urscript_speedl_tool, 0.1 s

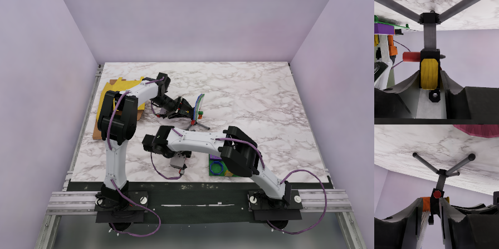R 17 754 370, 40 76 51, -91 28 30, 27. L 24 746 463, 76 61 -20, 27 -2 96, 26. Camera 848, 0 88 48, 100 0 0

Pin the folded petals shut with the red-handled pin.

speedl(in_tool([-0.003, -0.004, 0.008, -0.01, 0.03, 0.05]), a=5) # right
rq_move(177) # right
speedl(in_tool([0.000, 0.000, 0.000, 0.00, 0.00, 0.00]), a=5) # left
rq_move(255) # left
